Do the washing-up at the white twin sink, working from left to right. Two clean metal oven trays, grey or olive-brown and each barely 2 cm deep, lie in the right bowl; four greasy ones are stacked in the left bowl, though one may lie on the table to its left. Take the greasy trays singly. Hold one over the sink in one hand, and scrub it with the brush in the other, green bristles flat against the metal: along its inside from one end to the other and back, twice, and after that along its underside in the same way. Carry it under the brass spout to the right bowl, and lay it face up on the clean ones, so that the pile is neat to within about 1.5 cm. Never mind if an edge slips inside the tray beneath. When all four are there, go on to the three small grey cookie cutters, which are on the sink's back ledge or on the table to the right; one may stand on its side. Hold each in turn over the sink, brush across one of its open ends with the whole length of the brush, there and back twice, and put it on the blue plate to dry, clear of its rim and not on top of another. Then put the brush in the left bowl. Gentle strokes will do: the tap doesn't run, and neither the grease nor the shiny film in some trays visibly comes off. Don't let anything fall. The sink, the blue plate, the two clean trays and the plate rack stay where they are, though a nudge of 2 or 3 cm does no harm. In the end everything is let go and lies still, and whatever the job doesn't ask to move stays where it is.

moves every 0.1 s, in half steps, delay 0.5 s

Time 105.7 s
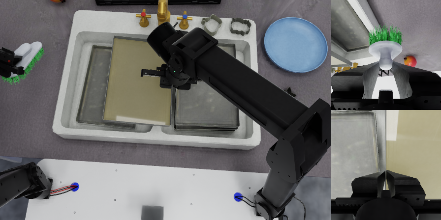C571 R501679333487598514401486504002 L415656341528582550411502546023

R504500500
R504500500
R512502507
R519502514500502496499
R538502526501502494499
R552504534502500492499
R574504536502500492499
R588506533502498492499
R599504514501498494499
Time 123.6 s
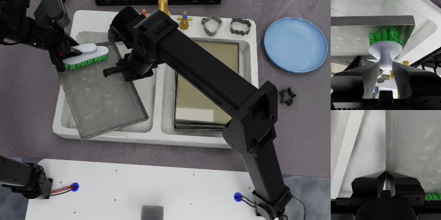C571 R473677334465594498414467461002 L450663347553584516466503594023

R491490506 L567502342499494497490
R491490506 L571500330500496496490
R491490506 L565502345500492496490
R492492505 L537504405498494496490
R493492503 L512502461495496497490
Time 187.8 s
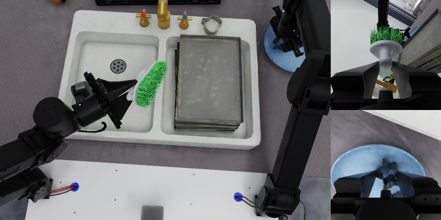C571 R596702383519598508473497596040 L488651322586494551526591467023

R503512488495500497490
R504510490495500497490
R506504494
R506504494
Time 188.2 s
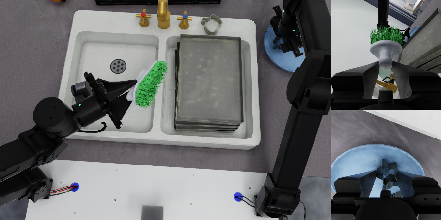C571 R596701383519598509473497596040 L488651322586494551526591467023

R504506493
R504506493
R504506493
R505504491
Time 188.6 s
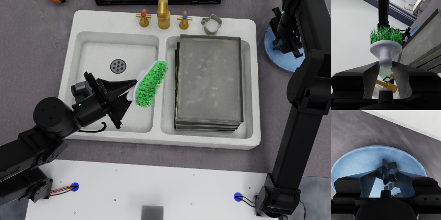C571 R596702382519598508472498596040 L488651322586494551526591467023

R505504491
R504506493
R504506493
R504504493
R504506493
R504506493
R504506493
R504504493
R504506493
R504504493
R504504493
R504504493
R504506493
R504506493
R504504493495502497515
R504502493495502497515
R504502493497502498514
R504504490
R504494490
R505484491
R497464493498496496500
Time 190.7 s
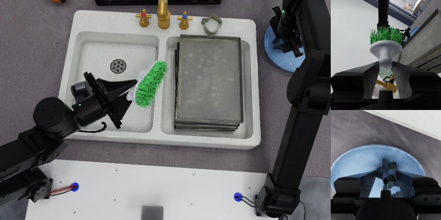C571 R596701383519598509472497596053 L488651322586494551526591467023

R487450494498490496500
R466436498500476493500
R448434501502462492500
R426440506504446490500
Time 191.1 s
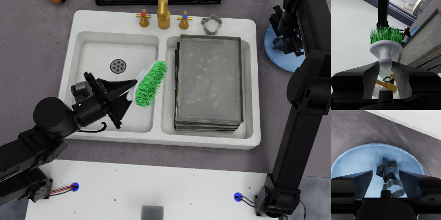C571 R596700383519598508472497596055 L488651322586494551526591467023

R415448509505436489500
R406456512507430488500
R403456516510428487500
R404462519512428488500
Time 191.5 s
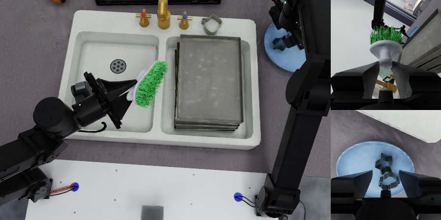C571 R589688383519597513460495591055 L488651322586494551526591467023

R404472519511428490500
R401484519509428489500
R401492519511428490500
R409504519511432490500
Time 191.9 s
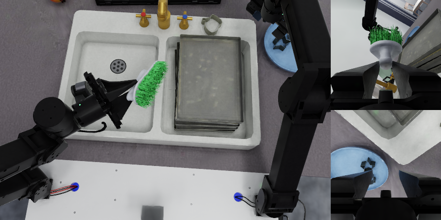C571 R568678384515595526425494566055 L488651322586494551526591467023

R419512518510440492500
R437522515509454494500
R451532515508464495500
R472534511506478499500
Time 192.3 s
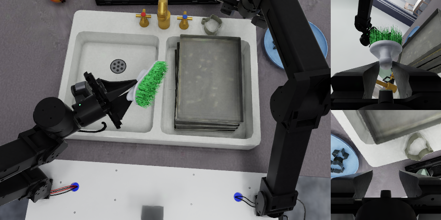C571 R548674385505593538403495526055 L488651322586494551526591467023

R485530509504488500500
R498520503500498500500
R506508501498504499500
R507504500
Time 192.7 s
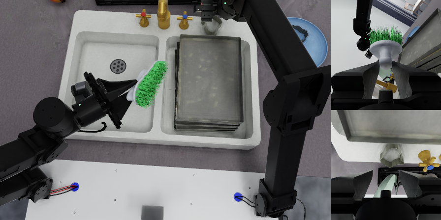C571 R535677385496590543400498494055 L488651322586494551526591467023

R506506499
R504508500
R504508500
R504508500
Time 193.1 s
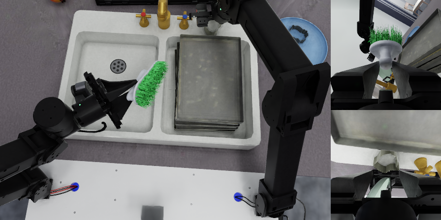C571 R533680386493590544401498489055 L488651322586494551526591467023

R504508500
R504508500
R504508500
R503506499
R502506501
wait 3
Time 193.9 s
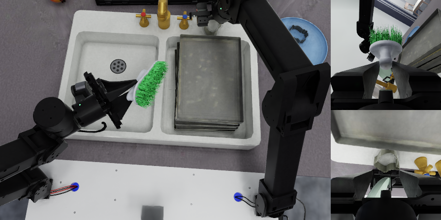C571 R533680386494590543401498490055 L488651322586494551526591467023

hold
R500504500501502498529
R500510500500502500529
R502520501500500500517
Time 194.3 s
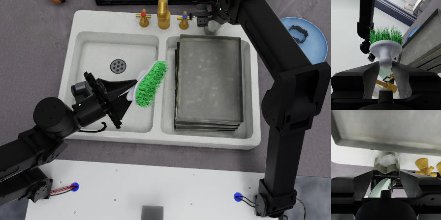C571 R534681386495590543400499490055 L488651322586494551526591467023

R499524502
R498528503
R497526505
R499520506503498502500
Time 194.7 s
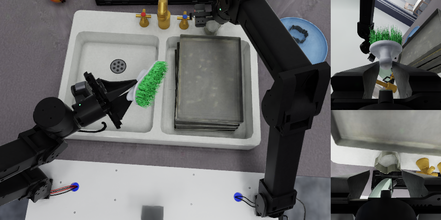C571 R534682386496590543400499491082 L488651322586494551526591467023

R497512505
R496502502
R495498497500498500500
R496498495
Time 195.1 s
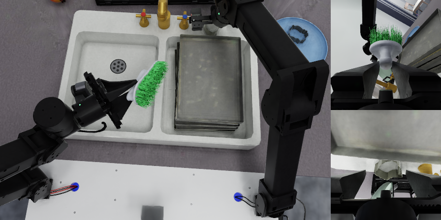C571 R534686386496590543400499492084 L488651322586494551526591467023

R496496495
R497496498
R496496500
R496496500
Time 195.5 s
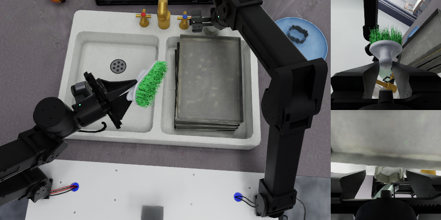C571 R534688386496590544400499492084 L488651322586494551526591467023

R497496498
R497496498
R497496498
R497496498
R497496498
R497496498
R498496499
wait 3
R498496499502500501460
R498494499500500500460
R499496502500500500460
R499498502500500500460
R499502502500500500460
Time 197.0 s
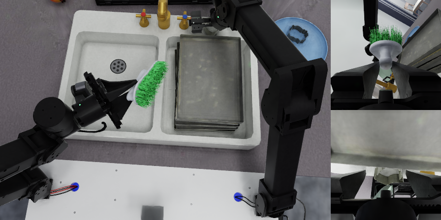C571 R534688386496590543400499491084 L488651322586494551526591467023

R499502502500500500460
R498494499
R498484499501500503490
R497456493502498504490
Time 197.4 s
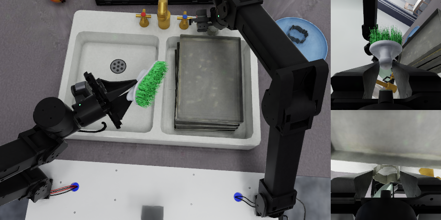C571 R534687386495590543400499491052 L488651322586494551526591467023

R495428492504496505490
R488410478512490512490
R481410462516484517490
R469422439525474527490
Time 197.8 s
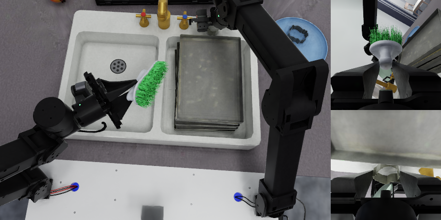C571 R534686385495590543400499491052 L488651322586494551526591467023

R461432427536466536490
R450438413546458544490
R443436409553454551490
R440436402556452553490 L504496498499498502490
